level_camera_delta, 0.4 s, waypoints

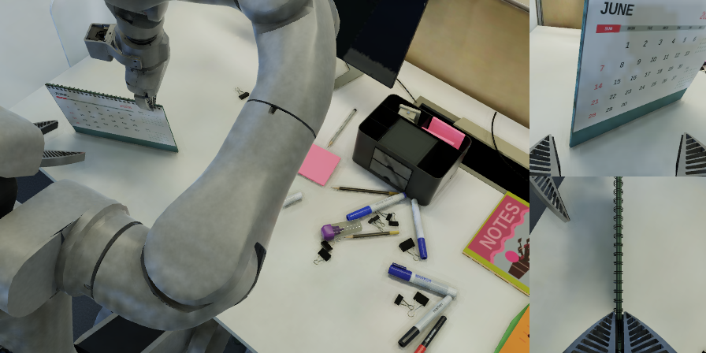R -218 883 777, -11 97 21, 23 -18 96, 4. L -418 1021 793, 74 42 53, 62 -14 -77, 118. Camera 1074, 1 82 57, 100 -1 0

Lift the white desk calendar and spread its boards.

R500500500500500500497 L530501511499501501502
